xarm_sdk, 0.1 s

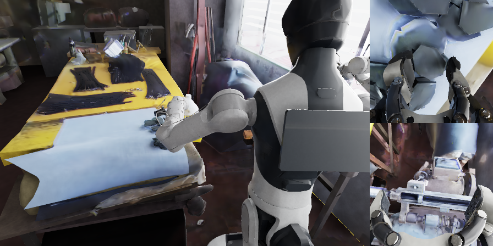R 458 -350 366, 78 22 -59, 27 -96 0, 120. L 497 481 25, 31 27 -91, 65 -76 0, 47. Camera -663 422 780, 86 -3 -51, -4 -100 1
right.set_servo_cartesian([458.4, -350.3, 365.7, -179.9, -53.9, 15.4])
right.set_gripper_position(850)
left.set_servo_cartesian([497.1, 481.1, 25.5, -179.9, -24.4, 40.2])
left.set_gripper_position(334)

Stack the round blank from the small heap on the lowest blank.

left.set_servo_cartesian([496.5, 479.1, 24.3, -179.9, -24.3, 40.1])
left.set_gripper_position(241)
